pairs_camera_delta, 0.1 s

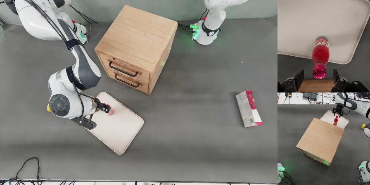R -197 71 779, 14 9 99, -92 -37 17, 63. Camera 939, -3 -34 -94

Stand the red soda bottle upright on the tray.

position x=-3 y=-18 z=-47 grip=+25
